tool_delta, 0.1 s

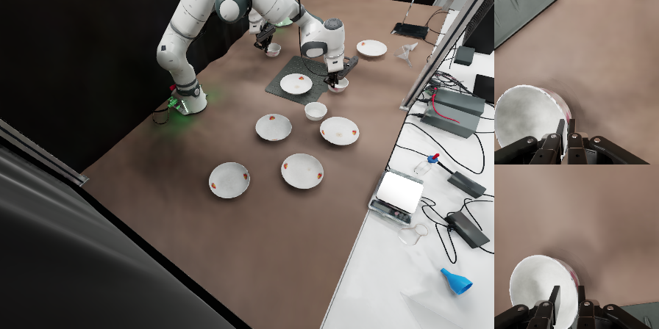R 405 789 1008, 28 95 16, -74 32 -60, 22. L 60 808 1407, 23 97 11, -86 26 -45, 6. Camera 860, -7 83 55, 100 8 0

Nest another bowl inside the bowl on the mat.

R505539441497496495522 L501490474500499502494
